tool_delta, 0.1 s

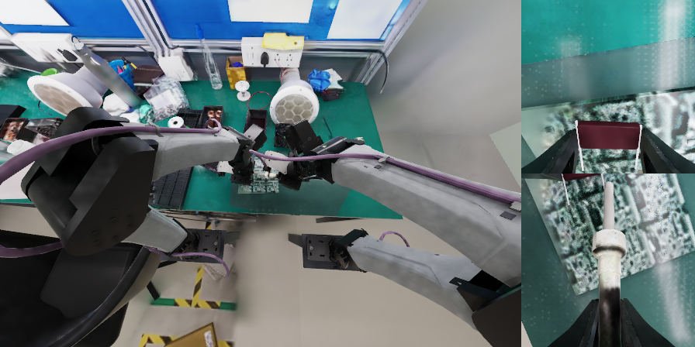R 63 484 170, -33 93 13, 35 -1 94, 14. L -70 546 189, -1 100 -1, 18 1 98, 43. Camera 563, -2 94 35, 100 2 0

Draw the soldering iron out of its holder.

R496498504502499500486 L500500500500500500457
